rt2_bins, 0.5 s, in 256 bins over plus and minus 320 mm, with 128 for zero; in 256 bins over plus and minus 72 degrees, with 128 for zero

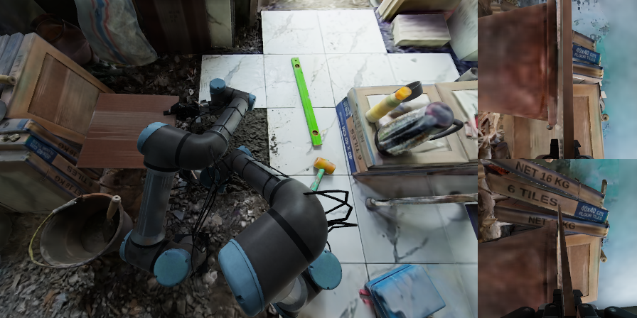R 406 393 134, 36 93 5, 6 -7 100, 13. L 655 398 120, -19 98 9, 7 -7 99, 13. Camera 190 24 884, 28 1 -96, 0 -100 -1

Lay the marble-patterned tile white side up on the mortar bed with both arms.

0 128 128 130 132 128 128 255 128 128 130 131 127 128 255
